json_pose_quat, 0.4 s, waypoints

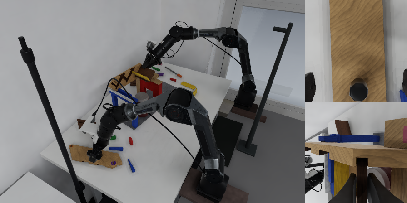R 470 -23 231, 39 70 -60, -10 -62 -78, 10. L 449 405 54, 36 12 -93, 28 -96 -1, 88. Camera -27 787 775, 38 -68 -63, -87 -49 0
{"right": {"position": [0.470, -0.023, 0.231], "rotation": [0.418, -0.885, 0.129, -0.157], "gripper": 0.010}, "left": {"position": [0.449, 0.405, 0.054], "rotation": [0.033, -0.972, -0.136, -0.189], "gripper": 0.088}}

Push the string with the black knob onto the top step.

{"right": {"rotation": [0.418, -0.886, 0.129, -0.156], "gripper": 0.000}, "left": {"position": [0.463, 0.410, 0.018], "rotation": [0.034, -0.971, -0.135, -0.192]}}
